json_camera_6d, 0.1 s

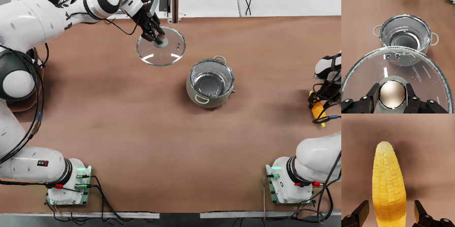R 797 -33 1105, 3 71 71, 100 -4 -1, 76. L -46 -346 927, 57 42 70, -24 91 -35, 46. Camera 1060, -2 -36 -93
{"right": {"position": [0.797, -0.033, 1.105], "rotation": [-0.027, -0.706, 0.707, 0.999, -0.043, -0.006], "gripper": 0.076}, "left": {"position": [-0.046, -0.346, 0.927], "rotation": [0.784, -0.026, -0.620, -0.242, 0.907, -0.345], "gripper": 0.046}}

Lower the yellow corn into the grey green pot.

{"right": {"position": [0.797, -0.033, 1.105], "rotation": [-0.027, -0.706, 0.707, 0.999, -0.043, -0.006], "gripper": 0.036}, "left": {"position": [-0.046, -0.346, 0.927], "rotation": [0.784, -0.026, -0.620, -0.243, 0.907, -0.345], "gripper": 0.006}}
